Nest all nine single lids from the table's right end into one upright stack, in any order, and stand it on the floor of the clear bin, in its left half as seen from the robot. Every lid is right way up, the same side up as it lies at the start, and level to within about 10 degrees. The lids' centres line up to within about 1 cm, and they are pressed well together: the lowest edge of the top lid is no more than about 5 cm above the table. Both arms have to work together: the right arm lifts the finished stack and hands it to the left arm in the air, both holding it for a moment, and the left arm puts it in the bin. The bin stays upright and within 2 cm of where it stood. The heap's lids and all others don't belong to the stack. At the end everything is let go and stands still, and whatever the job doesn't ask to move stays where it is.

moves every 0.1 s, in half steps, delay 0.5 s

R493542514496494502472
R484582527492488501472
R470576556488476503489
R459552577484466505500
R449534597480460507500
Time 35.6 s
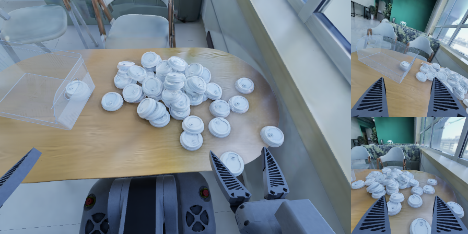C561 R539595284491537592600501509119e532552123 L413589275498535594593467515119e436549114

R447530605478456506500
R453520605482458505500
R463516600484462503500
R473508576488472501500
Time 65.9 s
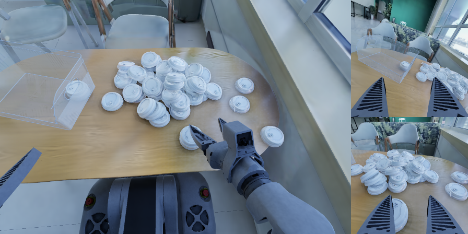C561 R530619316477557579596502527090e554587170 L413589275498535594593467515119e436549114

R580500560e551482550
R572504555e543482543
R553504540
R536500529
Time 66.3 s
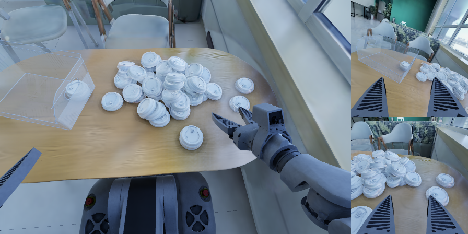C561 R550620328477557579596502527090e563586182 L413589275498535594593467515119e436549114

R517496517
R507494509
R502494504
R502494504
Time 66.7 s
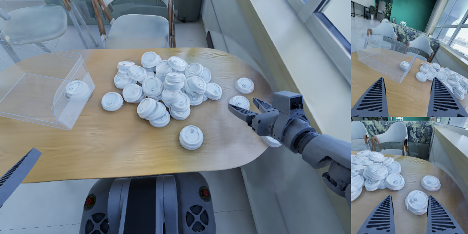C561 R564622338477557579596502527090e571584190 L413589275498535594593467515119e436549114

R502496504
R502496504
R500496504
hold
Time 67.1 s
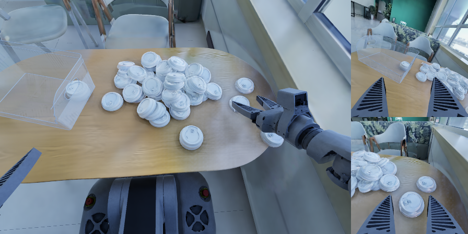C561 R566622340477556579596502527090e572583191 L413589275498535594593467515119e436549114

hold
R499510508
R499520516
R499530522
R498536526
R499532516
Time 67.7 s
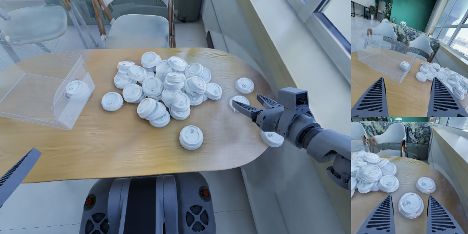C561 R567622340477556580596502527090e572583192 L413589275498535594593467515119e436549114

R500524506
R498514502
R498506500
R498500500498500502465
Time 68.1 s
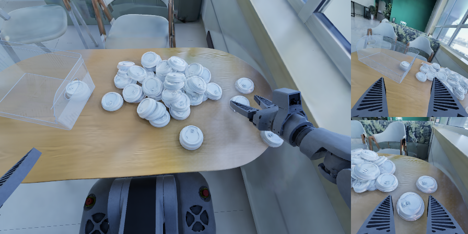C561 R566628344477556579596501527090e571584194 L413589275498535594593467515119e436549114

R498502500498500500465
R498502498500500500484
R498502498500500500493
R498502498500500500493
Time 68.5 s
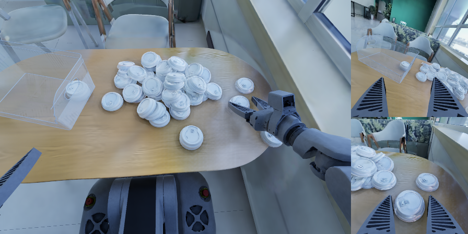C561 R567631345477556580596501527090e570584195 L413589275498535594593467515119e436549114

R500502498498500500493
hold
hold
hold
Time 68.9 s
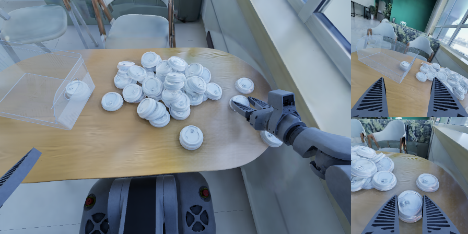C561 R566631345477556580596501527063e570584195 L413589275498535594593467515119e436549114

hold
R500486500
R498470500
R492444497
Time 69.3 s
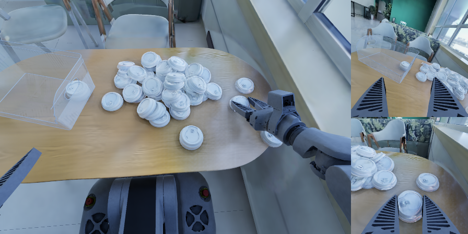C561 R566631345477557579596501527063e570584195 L413589275498535594593467515119e436549114

R485428491
R464438475
R446456462
R428484445
R418498436
R403506427
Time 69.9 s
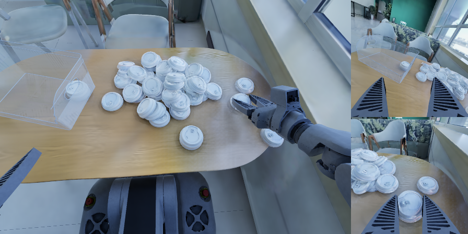C561 R564622343477557579596501527063e570584195 L413589275498535594593467515119e436549114

R399506423500500502490
R401506423
R407506424
R417504430500500502504e467492430
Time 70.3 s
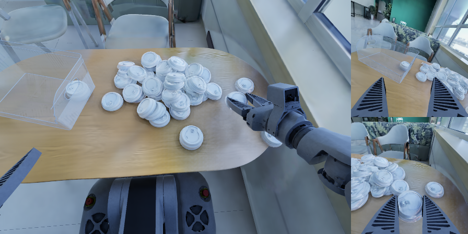C561 R552615334478556580596500527063e566586189 L413589275498535594593467515119e436549114

R424504437e476488434
R435508449500500502490
R451510461
R477522478502502500504
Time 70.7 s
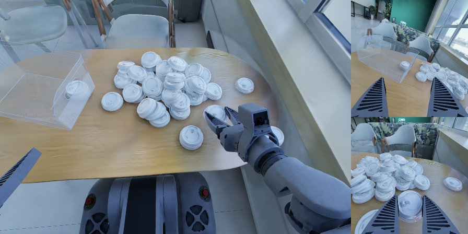C561 R530616320477556580596501527062e556587176 L413589275498535594593467515119e436549114

R491532491
R500532496500502498490
R504524498
R504512500500500500504
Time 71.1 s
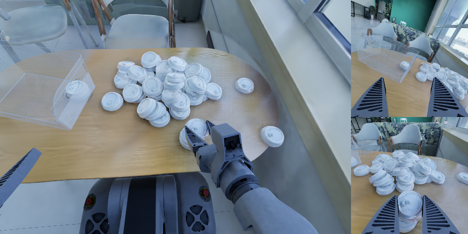C561 R517618309476556579596502527062e552586165 L413589275498535594593467515119e436549114

R502506500
R502500500500500500490
hold
R504500500502500500504
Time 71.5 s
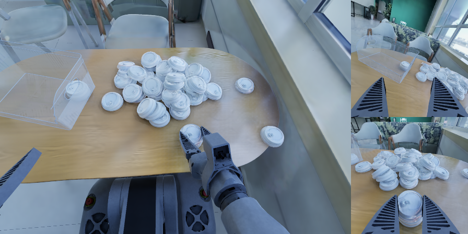C561 R515623308477556580596501527062e551584161 L413589275498535594593467515119e436549114

hold
R504500500
R504498502500500498490
hold
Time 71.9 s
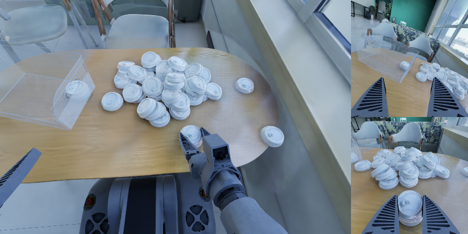C561 R515624308477556580596501527062e552584161 L413589275498535594593467515119e436549114

R502498502500500500504
hold
R498498500500500500530
R498496500500500500530
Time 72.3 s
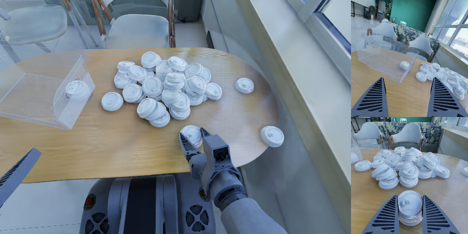C561 R515624307477556580596501527062e552584160 L413589275498535594593467515119e436549114

R498482500500500500517
R500466500
R516464501500502502500
R530472500500504502500
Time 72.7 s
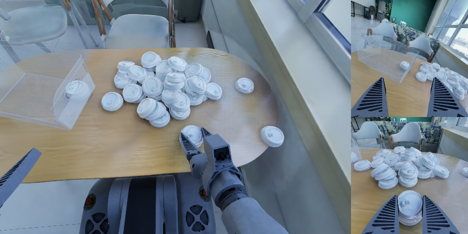C561 R516624308477556580596501527074e552584161 L413589275498535594593467515119e436549114

R550486495500506502500
R567500491498508502500
R585506490498512502500
R599504491498512502500
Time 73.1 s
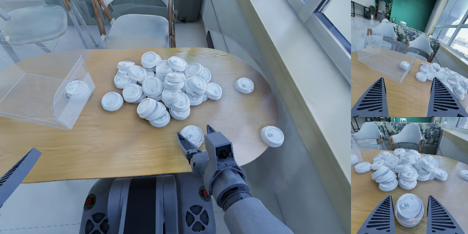C561 R518618308478556580597500526090e552584161 L413589275498535594593467515119e436549114

R609506489498514504500
R615508490498514504500
R615508490498514502500
R615508490498514502500
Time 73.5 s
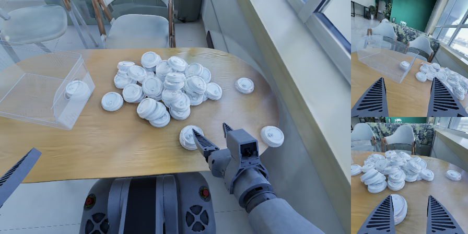C561 R533616308484555582598500519090e553584160 L413589275498535594593467515119e436549114

R607510491498514504500
R603514493500514504500
R586518496500512502500
R575524495500510502500
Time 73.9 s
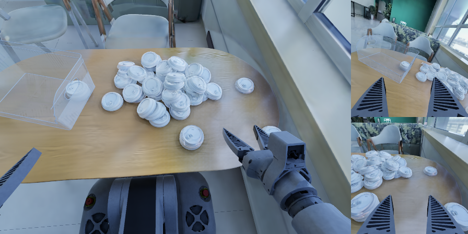C561 R559616307492556583600500509090e556582158 L413589275498535594593467515119e436549114

R550520497500506502500
R534516498
R516508499
R506504498
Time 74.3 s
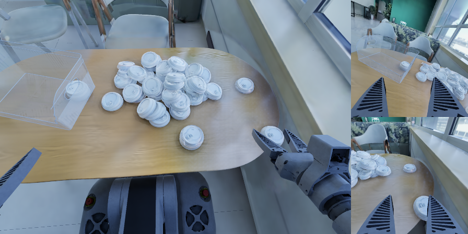C561 R581618306500556583600501499090e558581158 L413589275498535594593467515119e436549114

hold
hold
hold
hold
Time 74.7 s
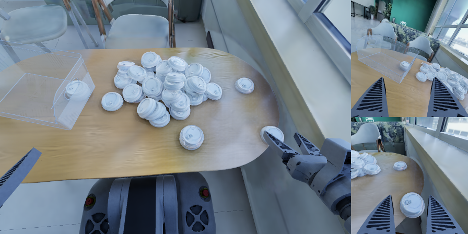C561 R589621306502556583600502496090e559581159 L413589275498535594593467515119e436549114

hold
R503510508
R505520516
R502532526
R502538530
R501532520
R499522512
R498510506
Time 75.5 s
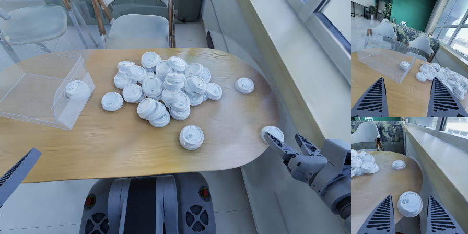C561 R590624306502557582600502496090e560581159 L413589275498535594593467515119e436549114

R498500506
R496498506500502500465
R496498504500502500465
R496500502500500502484
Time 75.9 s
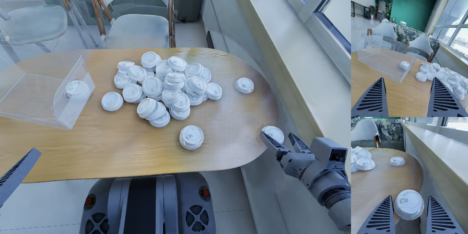C561 R591631310502557582600502496090e560582161 L413589275498535594593467515119e436549114

R498500502500500502490
R500500502500500500490
R500500500500500500490
hold
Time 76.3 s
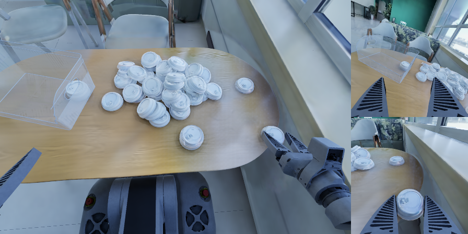C561 R591631310503557582600501495066e559582162 L413589275498535594593467515119e436549114

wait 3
R500484500
R500470500
R488448501
R478434501
R454436501502496500490
R434446500
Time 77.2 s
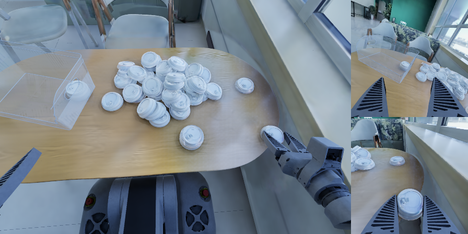C561 R591631310503557582600502495066e559583162 L413589275498535594593467515119e436549114

R412470496500494502490
R394490497500492502490
R384498494500492500490
R384498492500494500490
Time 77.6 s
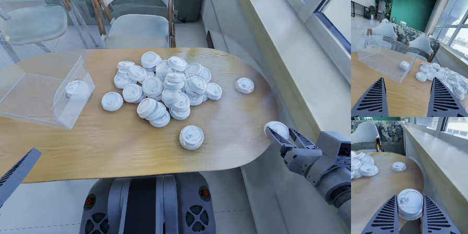C561 R586619310502556583600501496066e559583163 L413589275498535594593467515119e436549114

R380500490500494500490
R378500492502492500490e473498484
R384500492502492500490e481498489
R390498493500494498490
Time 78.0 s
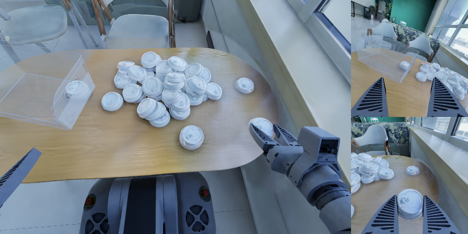C561 R565615310498556583600501501065e554584163 L413589275498535594593467515119e436549114

R400494497500494498490
R412492500
R432500501502496500490
R446508500e502500500
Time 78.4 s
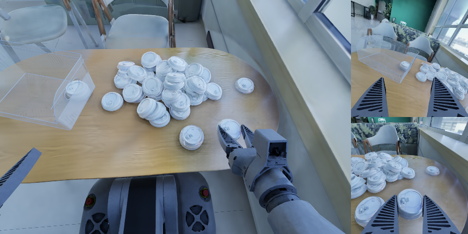C561 R540616308493556583600502507065e547585161 L413589275498535594593467515119e436549114

R470522502
R482534503
R496532500
R498528496
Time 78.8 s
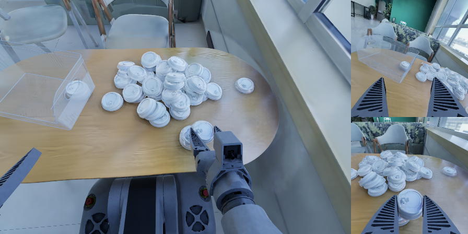C561 R520616307490556582599501511065e543585160 L413589275498535594593467515119e436549114

R498516498
R498508498
hold
hold
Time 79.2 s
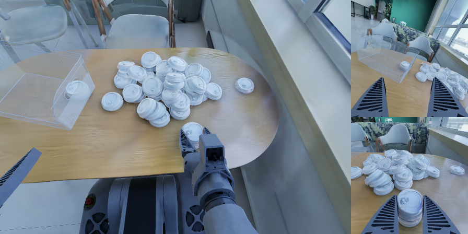C561 R516621307491556583599501511065e544585160 L413589275498535594593467515119e436549114

R498500498500498500527
R498498498500498500527
R500480500500500500517
R502462500
